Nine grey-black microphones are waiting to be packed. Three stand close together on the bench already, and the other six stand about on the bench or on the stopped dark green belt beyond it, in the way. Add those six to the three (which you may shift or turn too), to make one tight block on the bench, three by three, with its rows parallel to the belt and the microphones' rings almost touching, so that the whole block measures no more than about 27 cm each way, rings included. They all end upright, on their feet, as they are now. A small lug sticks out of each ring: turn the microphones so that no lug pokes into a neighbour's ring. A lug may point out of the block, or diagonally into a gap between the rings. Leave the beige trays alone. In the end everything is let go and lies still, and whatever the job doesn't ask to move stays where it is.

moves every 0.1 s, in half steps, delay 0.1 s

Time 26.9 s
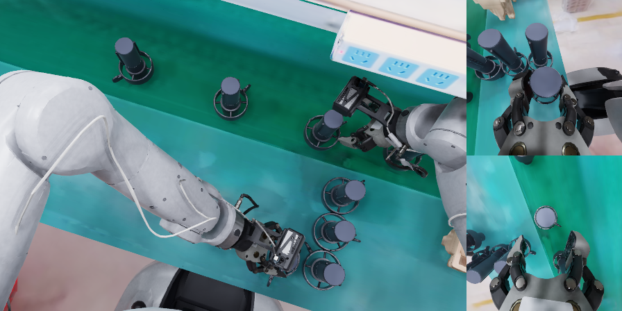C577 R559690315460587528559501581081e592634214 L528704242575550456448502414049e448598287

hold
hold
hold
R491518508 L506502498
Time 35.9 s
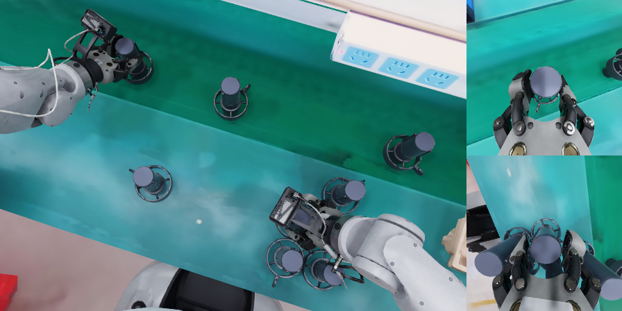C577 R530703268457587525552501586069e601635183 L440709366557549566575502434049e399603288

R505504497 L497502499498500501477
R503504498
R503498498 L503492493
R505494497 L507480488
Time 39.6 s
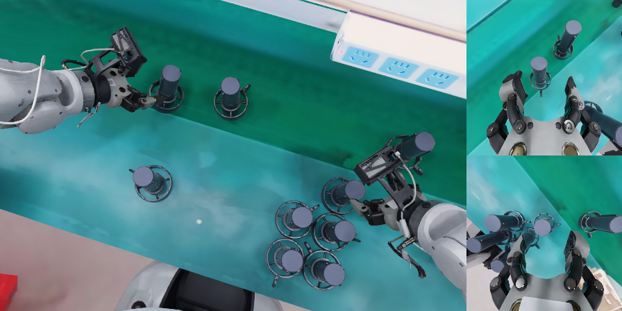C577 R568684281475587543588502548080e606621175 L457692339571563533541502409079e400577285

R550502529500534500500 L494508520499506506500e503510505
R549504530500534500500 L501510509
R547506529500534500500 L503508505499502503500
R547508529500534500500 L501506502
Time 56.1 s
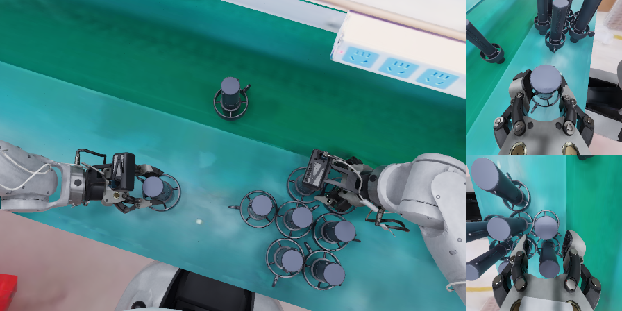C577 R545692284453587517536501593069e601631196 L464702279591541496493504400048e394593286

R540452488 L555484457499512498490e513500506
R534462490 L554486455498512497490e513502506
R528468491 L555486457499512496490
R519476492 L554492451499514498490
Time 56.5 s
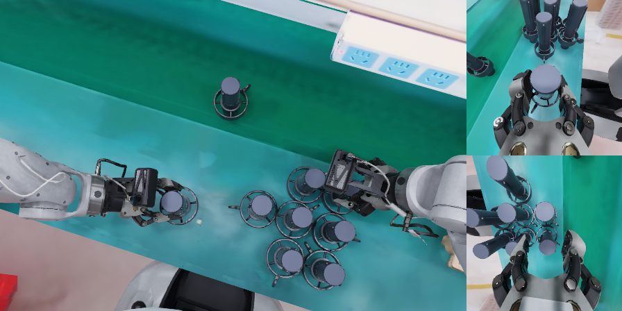C577 R551685282453587517536501593069e604626192 L475700270591541488485504401048e398594287

R517482496 L552492452499514498490
R512486497e507480496 L551492450499512498490
R512486497e507480496 L551492450499512498490
R512486497 L554496451499512498490
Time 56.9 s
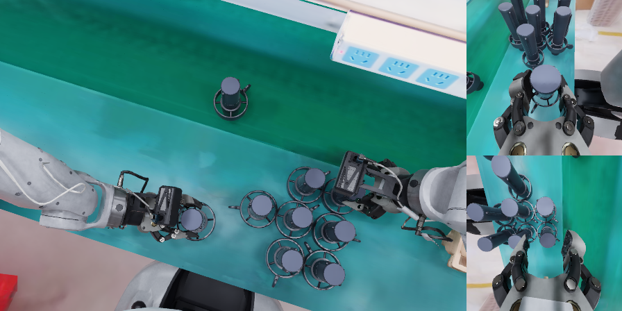C577 R554682281454587517536501593069e605623190 L484699261589541480477504403048e406596290

R511486495 L555500452499512498490
R511488495 L557504456498512497490
R509488496 L557506463498512497490
R506492498 L537504480501506497490
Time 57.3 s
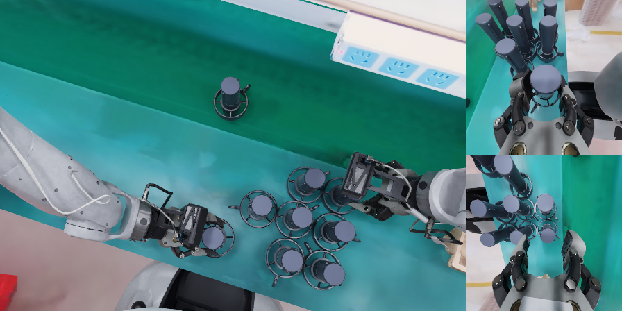C577 R556680280454587517536501593069e606621189 L494701253587541474470503405048e413599291

R503496501 L531500485501504497490
L532504484500504500490e550502503
L534502483499506498490e556500502
L525502484499506498490
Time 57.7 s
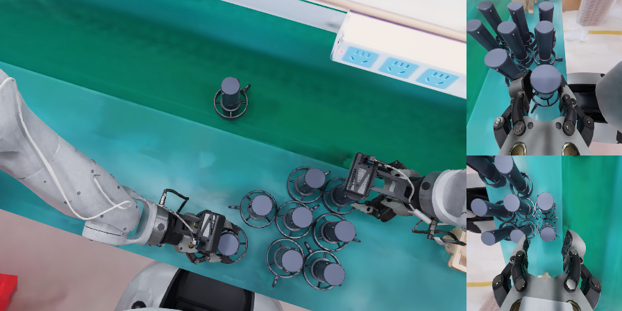C577 R556679280454587517536501593069e606621188 L501702249587540470466503406048e421601292

L514500496
L514498493
Re502488503 L516500495502502499490e535496499
Re502488503 L516500492e541494497
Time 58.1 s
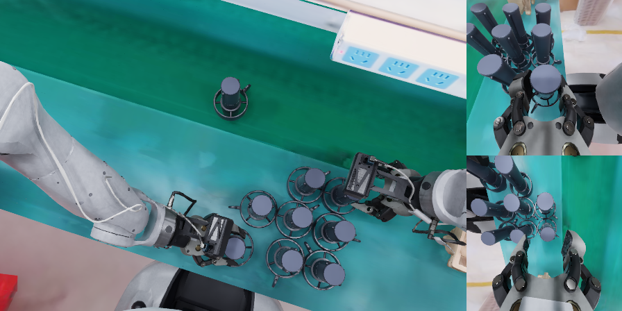C577 R556679280453587517536501593069e606621188 L504703248586540470466503406048e425601291

L513500494
L512500497
L512500497
L513498494499502498490e531496496
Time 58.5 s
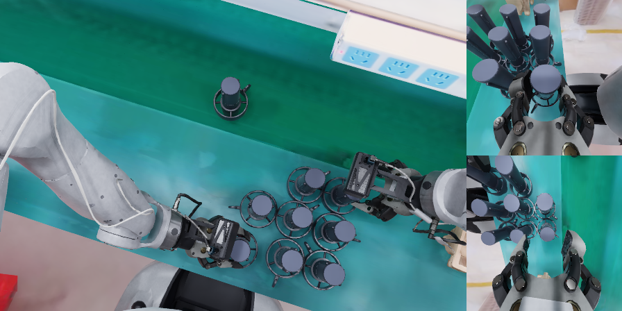C577 R556679280454587517536501593069e606620189 L506703247586541469465504407048e431601291

L509498496e528494496
L504498499
L502498503
L501496502
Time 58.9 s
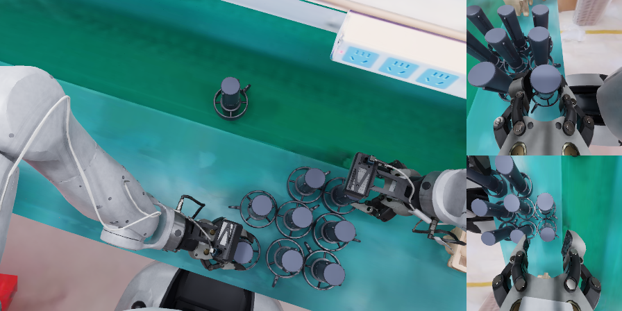C577 R556679280454587517536501593069e606619189 L507704246586540468464503407048e433601291

L501496502
hold
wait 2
L508502505
L514504507
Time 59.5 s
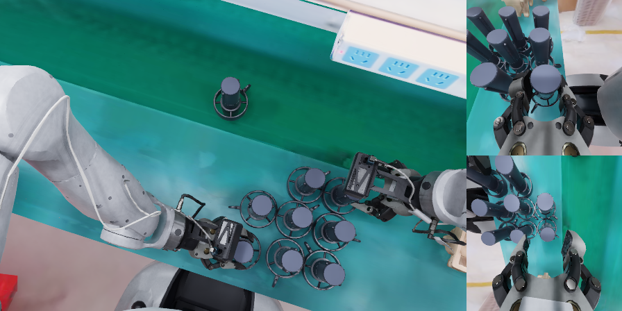C577 R556679280454587517536501593069e606619189 L507703247586540468464503407048e434601290

L518506510
L516508506e527500494
L512510504e532502494
L506512501
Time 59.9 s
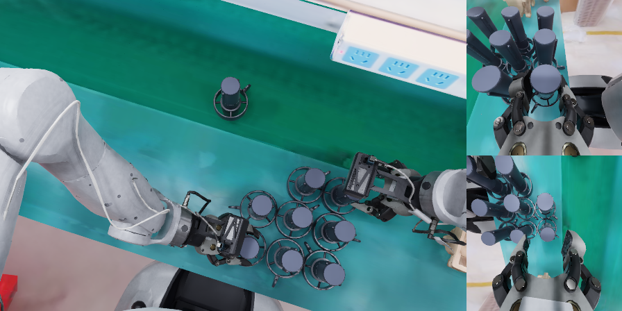C577 R556679280454587517536501593069e606619189 L510705248586540468464503407048e437601290

L502508503
L500506500
L499504498500500500522e517500496
L499504498500500500522e517498496
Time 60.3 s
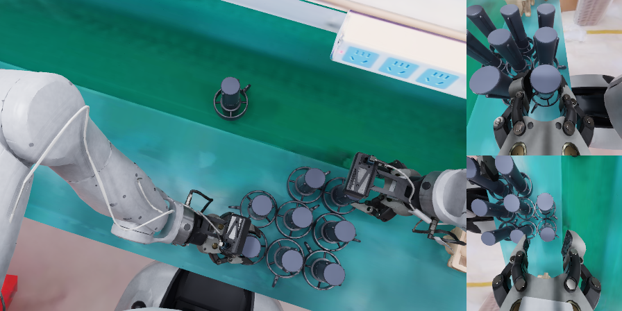C577 R556679280454587517536501593069e606619189 L511705249586539468464504407051e439602289

L499504498501502502517
L497504502
hold
hold
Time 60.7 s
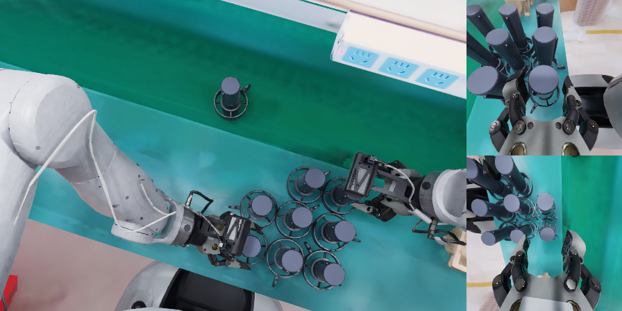C577 R556679280454587517536501593069e606619189 L511706248586540468463504407068e440601289

hold
L494492502
L487482506
L472470511
L459462517
L454464532498498501500
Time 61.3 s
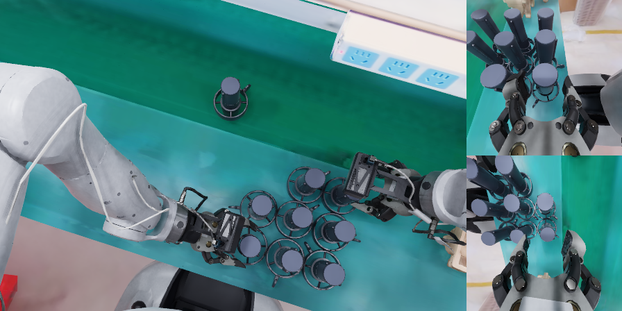C577 R556679280454587517536501593069e606619189 L507701250586540468463504407068e438597290

L455470544500496500500
L463480557501492502511
L469486563499488503511
L481488570501486502507
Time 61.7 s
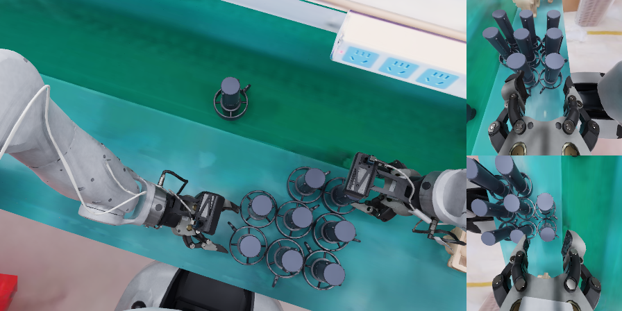C577 R556679280454587517536501593069e606619189 L498696261587540472468503405078e431589290

L486490574502486503500
L492490575502486503500
L494492575502484503500
L496494574502482503500
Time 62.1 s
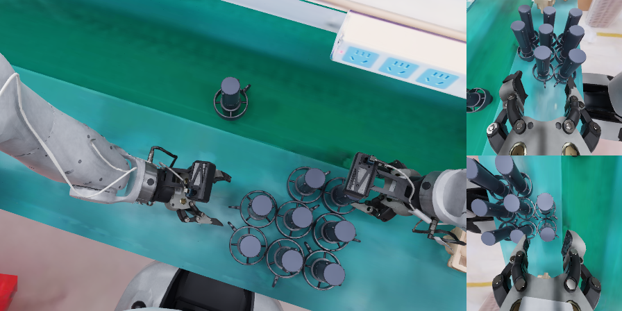C577 R556679280454587517536501593069e606619189 L496694274588542480477503403079e427585290

L496494574501482502500e468494499
L498494573501482502500e467496500
L501492575501482502500
L502492573501482502500
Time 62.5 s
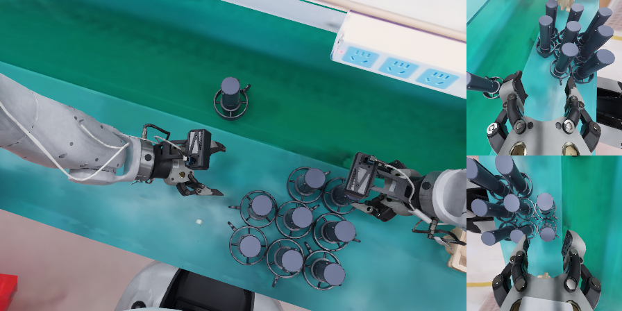C577 R556679280454587517536501593069e606619189 L495693289589544492490503401079e422583290

L502494573501482502500
L501496571499482503500
L500494574501482502500
L500494574501484502500e478504500
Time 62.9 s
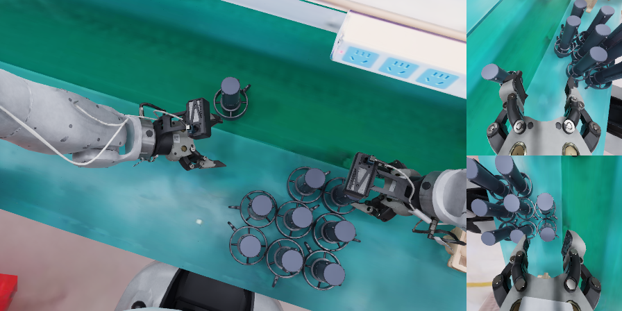C577 R556679280454587517536501593069e606619189 L495693306588547505505503400079e419583290

L499496572499484503500e478506500
L499498572499484503500
L498502566499486503500
L497502540500492500500
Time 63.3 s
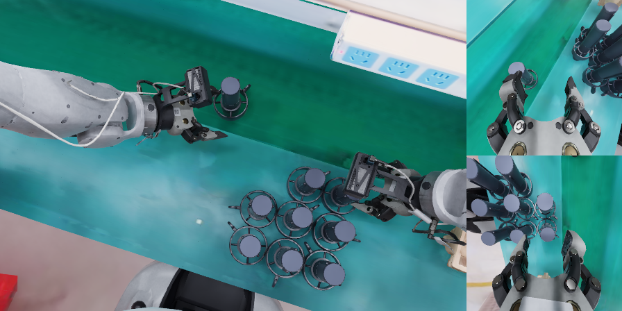C577 R556679280454587517536501593069e606619189 L494692322586549515516503401079e417584290

L498502530500494500500
L497504535498492501500
L498502537500494500500
L498504525500496500500
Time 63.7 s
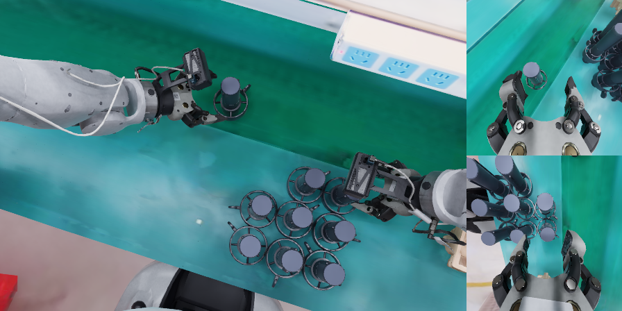C577 R556679280454587517536501593069e606619189 L493692328585549519520503402079e417585290

L497506521
L499504517498498501500
L500504514
L501502509499498498500
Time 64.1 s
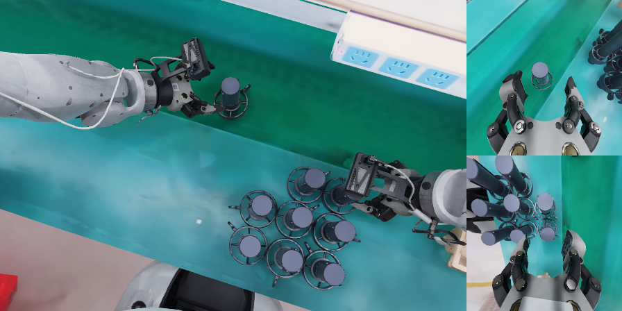C577 R556679280454587517536501593069e606619189 L493692333585549520522503402079e417586290

L498504508
L498504508
L499504510500498500500
L500502507
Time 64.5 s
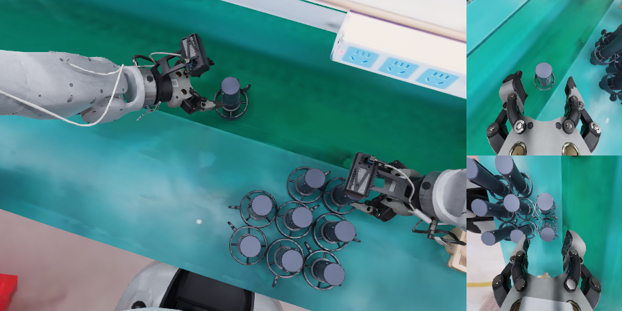C577 R556679280454587517536501593069e606619189 L492693336585549522523503403079e417587291

hold
hold
L502504499
L502504499
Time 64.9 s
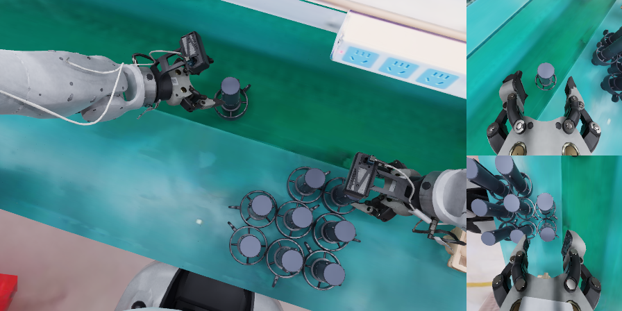C577 R556679280454587517536501593069e606619189 L492693336584549522523504403079e417587291

hold
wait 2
L511518502
L522536505
L531554504
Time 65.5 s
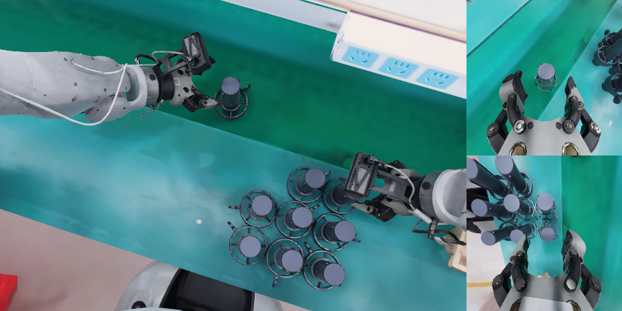C577 R556679280454587517536501593069e606619189 L494695337584549522523503403079e419590291

L533562507
L524544504
L518534502
L519534507
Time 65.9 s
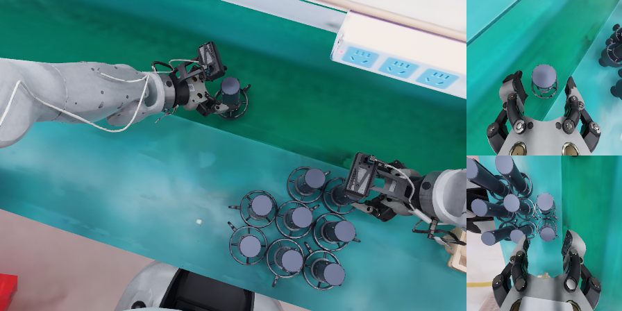C577 R556679280454587517536501593069e606619189 L500705338584549522523503403079e425600291

L517530503
L508520502e527514497
L504506502500500500460e521502499
L497504499499500503460
